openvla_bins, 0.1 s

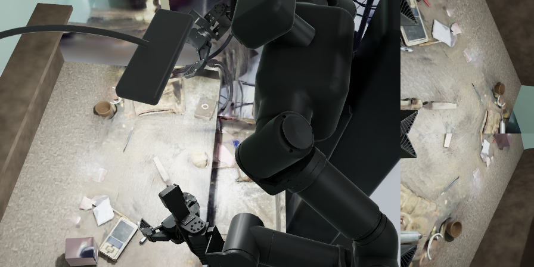R -101 -216 1359, -70 69 19, -60 -71 38, 108. L -113 197 1089, -51 -17 84, 77 -53 36, 108. Camera 1174, 1 -56 -83

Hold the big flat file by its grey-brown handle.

134 130 130 129 128 123 255 133 129 130 128 130 130 255
